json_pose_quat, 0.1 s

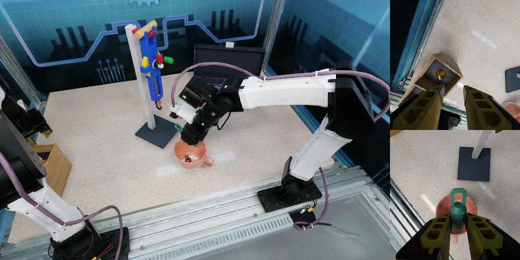R 227 -27 140, 30 37 -88, 77 -64 0, 23. L 306 414 179, 22 1 -98, 46 -88 10, 33. Camera -225 73 694, 64 -17 -75, -26 -96 0
{"right": {"position": [0.227, -0.027, 0.140], "rotation": [0.107, -0.876, -0.413, -0.224], "gripper": 0.023}, "left": {"position": [0.306, 0.414, 0.179], "rotation": [0.023, 0.964, 0.241, 0.108], "gripper": 0.033}}

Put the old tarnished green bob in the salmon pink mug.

{"right": {"gripper": 0.000}, "left": {"position": [0.286, 0.427, 0.173], "rotation": [0.008, 0.963, 0.267, 0.035], "gripper": 0.034}}
